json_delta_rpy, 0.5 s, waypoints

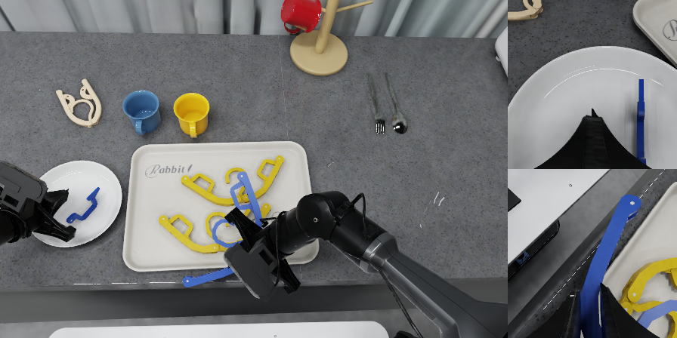R 168 -35 68, -12 54 -84, 72 63 30, 12. L 310 298 57, 68 -31 -66, -49 -87 -9, 0. Camera 12 -16 745, 45 -7 -89, -5 -100 6

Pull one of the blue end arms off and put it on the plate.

{"right": {"position": {"x": 0.0, "y": 0.2, "z": 0.2}, "rotation": {"roll": 0.1, "pitch": 0.1, "yaw": -0.1}, "grip": 0.00}, "left": {"position": {"x": -25.0, "y": -3.9, "z": 6.7}, "rotation": {"roll": -0.7, "pitch": 8.7, "yaw": -0.5}, "grip": 0.22}}
